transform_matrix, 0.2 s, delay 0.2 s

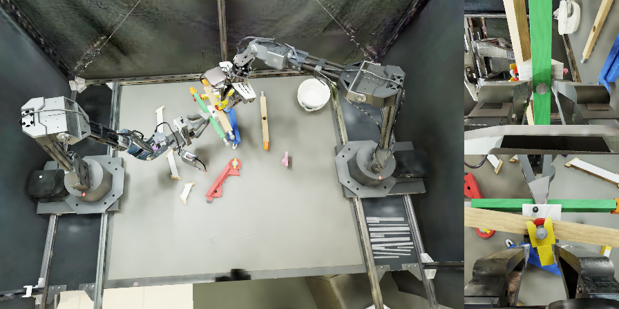R 202 4 177, -26 44 -86, 88 48 -2, 28. L 166 64 153, 48 -88 -5, -3 5 -100, 20. Camera -283 1 1022, 34 -1 -94, -5 -100 -1
right matrix: -0.402 0.878 -0.260 0.202 0.762 0.478 0.437 0.004 0.508 -0.023 -0.861 0.177; gripper: 0.028
left matrix: -0.877 -0.029 0.480 0.166 -0.481 0.047 -0.875 0.064 0.002 -0.998 -0.055 0.153; gripper: 0.020

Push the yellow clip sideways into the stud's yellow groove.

right matrix: -0.410 0.876 -0.253 0.203 0.754 0.482 0.446 0.003 0.513 -0.008 -0.858 0.187; gripper: 0.030
left matrix: -0.877 -0.028 0.480 0.167 -0.481 0.046 -0.876 0.064 0.003 -0.999 -0.054 0.153; gripper: 0.000
